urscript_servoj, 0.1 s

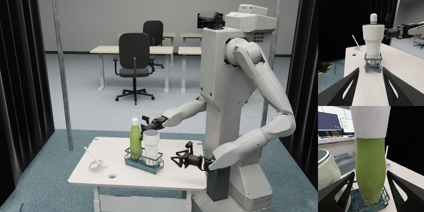R joints 5 -5 19 90 -2 0 6, 596 -6 189, 89 43 -12, 44 -90 0, 82. L joints -18 40 -18 -90 31 -27 34, 430 224 142, 65 -76 -5, -76 -65 -1, 58. Camera 1021 1658 1012, -30 -89 -34, -95 32 0
servoj([0.0923, -0.0904, 0.3237, 1.5636, -0.0405, 0.0031, 0.1063]) # right
rq_move(22) # right
servoj([-0.3152, 0.6954, -0.3117, -1.5649, 0.5434, -0.4733, 0.5898]) # left
rq_move(91) # left

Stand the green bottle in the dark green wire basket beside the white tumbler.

servoj([0.1729, -0.1226, 0.3106, 1.6882, -0.0486, -0.0470, 0.1066]) # right
rq_move(21) # right
rq_move(90) # left
